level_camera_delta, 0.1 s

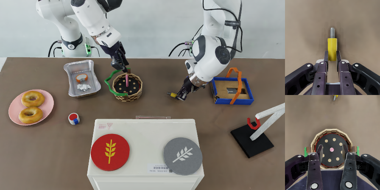R -54 720 688, 43 90 -4, -7 0 -100, 40. L 204 872 644, -31 94 14, 41 0 91, 18. Camera 887, 2 80 59, 100 -3 0

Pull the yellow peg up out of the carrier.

R500500500500500500501 L500500500500500500519
